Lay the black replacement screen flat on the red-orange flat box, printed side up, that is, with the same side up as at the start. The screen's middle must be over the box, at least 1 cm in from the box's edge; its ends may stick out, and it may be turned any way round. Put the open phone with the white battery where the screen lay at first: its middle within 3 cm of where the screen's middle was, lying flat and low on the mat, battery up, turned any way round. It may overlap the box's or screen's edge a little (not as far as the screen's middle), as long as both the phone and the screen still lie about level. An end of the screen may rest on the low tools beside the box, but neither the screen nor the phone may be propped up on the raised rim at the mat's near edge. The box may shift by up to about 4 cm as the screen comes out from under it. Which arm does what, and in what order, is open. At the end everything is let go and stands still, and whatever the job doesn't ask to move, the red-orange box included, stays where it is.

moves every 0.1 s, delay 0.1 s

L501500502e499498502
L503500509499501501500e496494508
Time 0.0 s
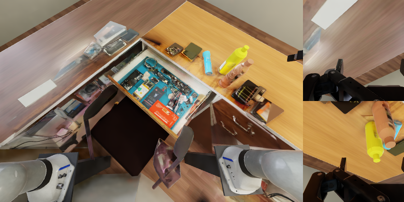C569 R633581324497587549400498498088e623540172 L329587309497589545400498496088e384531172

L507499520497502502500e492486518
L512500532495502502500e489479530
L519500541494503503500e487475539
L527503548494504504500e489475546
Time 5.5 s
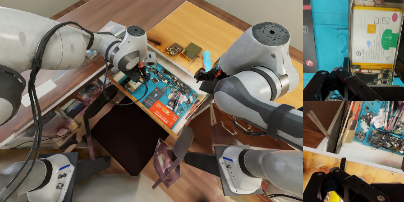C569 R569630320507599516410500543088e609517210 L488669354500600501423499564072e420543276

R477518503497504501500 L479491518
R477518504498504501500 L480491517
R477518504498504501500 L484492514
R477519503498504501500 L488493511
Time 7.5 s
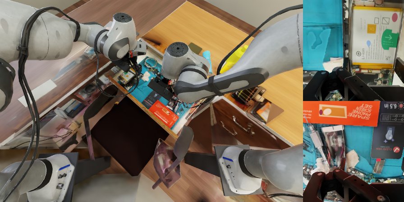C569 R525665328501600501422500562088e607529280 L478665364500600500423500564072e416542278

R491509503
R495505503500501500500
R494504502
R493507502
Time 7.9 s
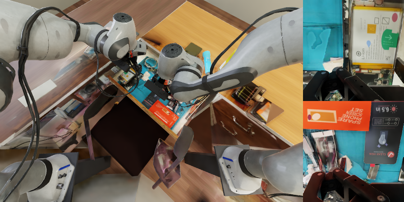C569 R522668329501600501423500563088e605532284 L478665364500600500423500564072e416542278

R493507503499501500500
R495506503
R494505502
R494505501
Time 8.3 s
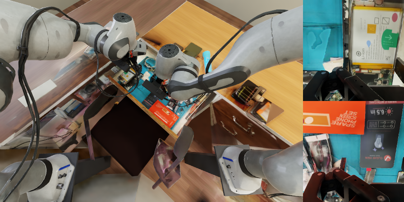C569 R520670330500600499423501564088e604534286 L478665364500600500423500564072e416542278

R496503501
R499502501
hold
hold
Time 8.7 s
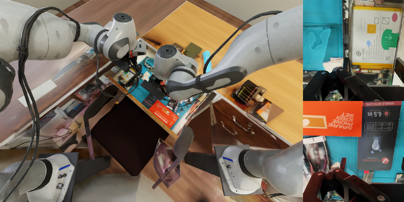C569 R519671330500600500423501564088e603535287 L478665364500600500423500564072e416542278

hold
R499504501
R498506501500501501500
R497506501
R497506502
R497506502
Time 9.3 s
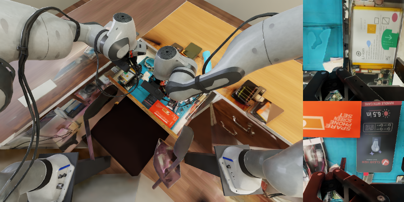C569 R518673330500600499424500565088e602536288 L478665364500600500423500564072e416542278

R497506502
R498506502
R498506502
R497506501
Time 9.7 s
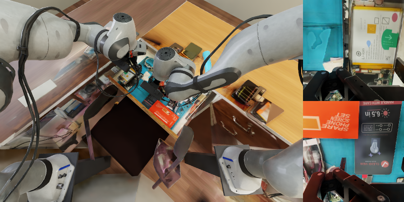C569 R518675331500600499424500565088e601538289 L478665364500600500423500564072e416542278

R497506501
R498506502
R498505502
R498506501
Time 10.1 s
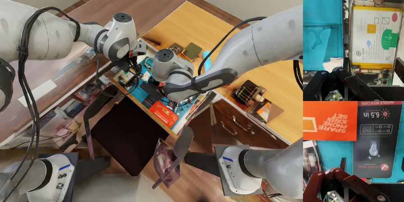C569 R517678331500600499424500565088e600540290 L478665364500600500423500564072e416542278

R498506501
R499506501
R499506501
R499506501
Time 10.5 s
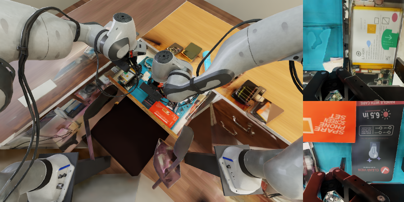C569 R517680331500600499424500565088e599541291 L478665364500600500423500564072e416542278

R499505500
R499505501
R500505501
R499506500
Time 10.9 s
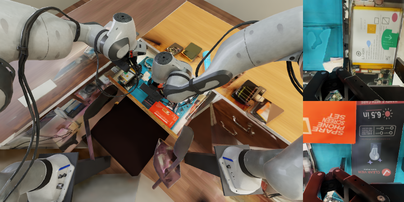C569 R517682331500600499424500565088e598542292 L478665364500600500423500564072e416542278

R499506500
R500500500
hold
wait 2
R500499500500500500460
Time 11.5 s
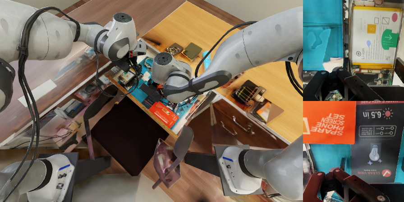C569 R517682332500600500424500565088e598542292 L478665364500600500423500564072e416542278

R500498500500500500460
R501498499500500500460
R501499498499500500460
R500500499499500500460
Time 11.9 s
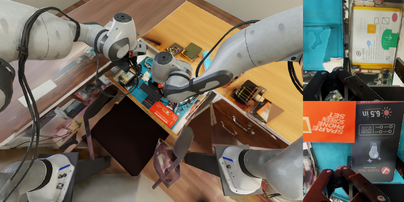C569 R517681332500600500424500565071e598541291 L478665364500600500423500564072e416542278

R500500499499500500460
R500500499500500500460
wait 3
R496499504
R493498509
R493491510499497500490
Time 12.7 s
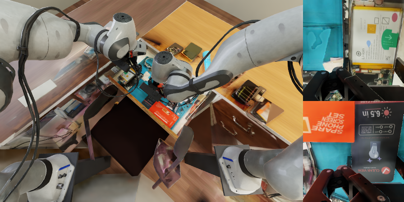C569 R516681333500600500424500565071e599541291 L478665364500600500423500564072e416542278

R496485507499493500490
R499483504499488500490
R501486503500484500490
R503492498499483500490
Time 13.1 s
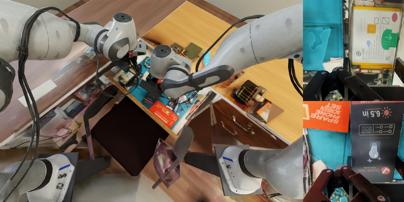C569 R515676335500600500416500554071e600541291 L478665364500600500423500564072e416542278

R505495496500483500490
R507496493500482500490
R507496492500482500490
R507497491500482500490
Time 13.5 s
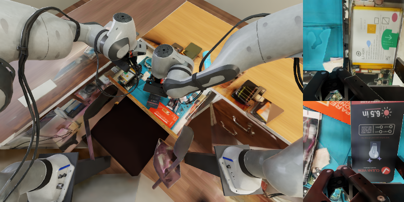C569 R517674332500600499403501526071e602539291 L478665364500600500423500564072e416542278

R506497491501482500490
R504498488500483501490
R504498487500483501490
R504499487500482500490
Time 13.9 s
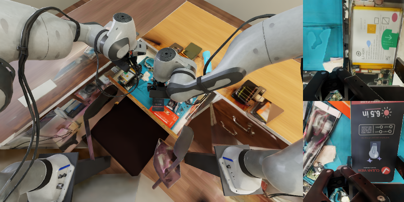C569 R518674328500600499400500502071e604537289 L478665364500600500423500564072e416542278

R504499486501482500490
R502500484500483500490
R502501484500483500490
R501502483500482500490
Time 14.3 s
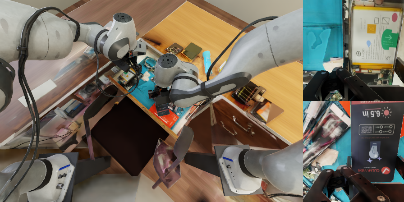C569 R519674321501600499403500475071e606536288 L478665364500600500423500564072e416542278

R500502481501482501490
R501502481501484501490
R501502484500487500490
R500502488500489500490
